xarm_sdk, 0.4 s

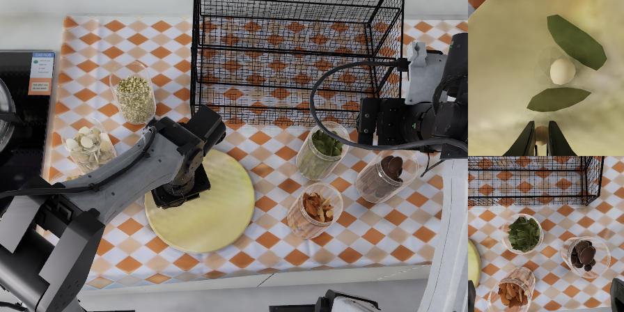R 277 -281 304, 46 -2 -89, -4 -100 0, 97. L 247 43 40, -2 1 -100, 34 -94 -1, 11. Camera -2 6 878, 37 -8 -93, -3 -100 7
right.set_servo_cartesian([276.5, -281.4, 303.9, -179.8, -27.5, -2.3])
right.set_gripper_position(843)
left.set_servo_cartesian([247.0, 43.2, 39.9, -179.2, 1.1, 20.0])
left.set_gripper_position(92)

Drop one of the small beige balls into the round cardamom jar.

right.set_servo_cartesian([276.7, -281.5, 304.0, -179.8, -27.6, -2.3])
right.set_gripper_position(847)
left.set_servo_cartesian([242.8, 112.4, 162.4, -180.6, -1.1, 19.7])
left.set_gripper_position(45)
